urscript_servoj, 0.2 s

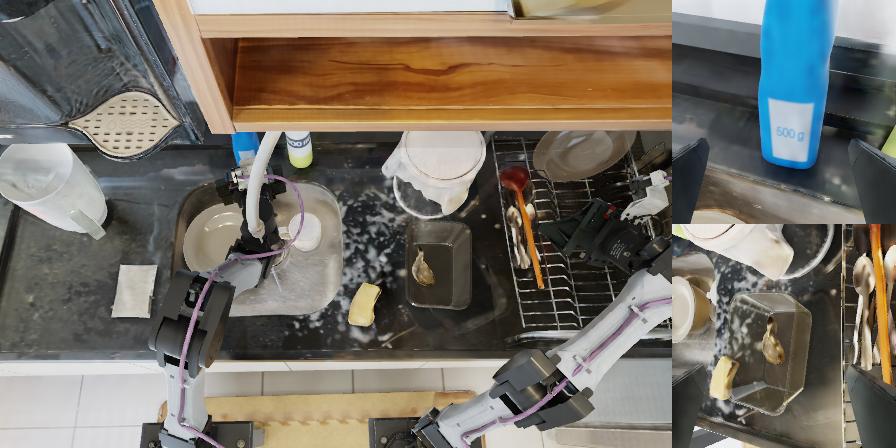R joints -52 112 123 -81 -55 -27, 337 -448 466, 77 36 -53, 2 -84 -54, 87. L joints -19 123 65 57 -36 0, 557 138 299, 96 28 -2, 28 -96 -2, 87. Camera 35 -47 1291, 36 -1 -93, -2 -100 0
servoj([-0.9053, 1.9538, 2.1440, -1.4163, -0.9662, -0.4673]) # right
rq_move(1) # right
servoj([-0.3353, 2.1537, 1.1305, 0.9980, -0.6216, 0.0047]) # left
rq_move(0) # left

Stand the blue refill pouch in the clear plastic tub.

servoj([-0.3049, 2.1749, 1.1692, 0.9826, -0.5449, 0.0071]) # left
